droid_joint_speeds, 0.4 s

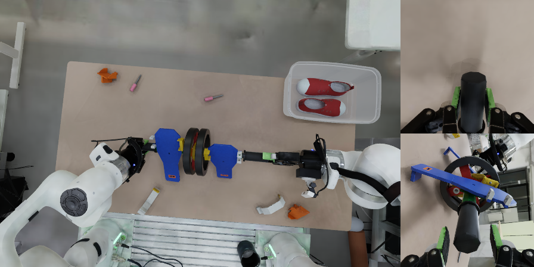R joints 41 -2 -49 -145 76 97 140, 418 -209 136, 0 98 -22, 20 22 96, 55. L joints -33 -18 12 -164 11 172 -121, 420 221 44, 40 -20 -89, 91 8 40, 31. Camera 448 11 819, 5 0 -100, 8 -100 0

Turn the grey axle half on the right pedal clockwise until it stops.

[0.00, 0.01, 0.00, 0.00, 0.01, -0.01, -1.81, 0.35, 0.00, 0.00, 0.00, 0.00, 0.00, 0.00, 0.00, 1.00]
